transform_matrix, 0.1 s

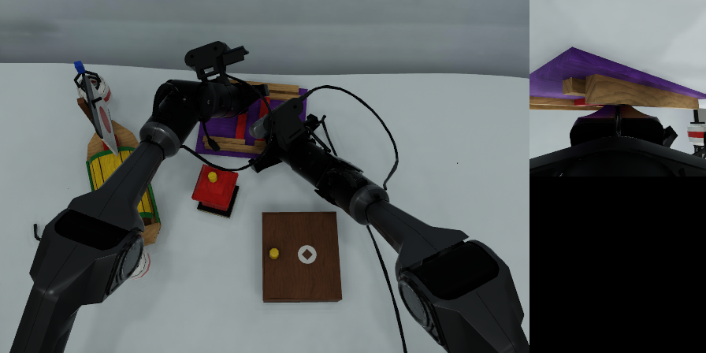R 553 43 24, 63 59 -52, -68 73 0, 0. L 610 81 27, 50 -31 -81, -10 91 -41, 0. Camera 163 18 791, 36 2 -93, 6 -100 0
right matrix: -0.379 -0.682 0.626 0.553 -0.350 0.732 0.585 0.043 -0.857 0.003 -0.516 0.024; gripper: 0.000
left matrix: -0.861 -0.103 0.498 0.610 -0.287 0.907 -0.309 0.081 -0.420 -0.409 -0.810 0.027; gripper: 0.000

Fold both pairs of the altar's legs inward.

right matrix: -0.411 -0.677 0.611 0.547 -0.377 0.736 0.562 0.036 -0.830 0.001 -0.557 0.002
left matrix: -0.868 -0.106 0.486 0.608 -0.281 0.910 -0.304 0.082 -0.410 -0.401 -0.819 0.034
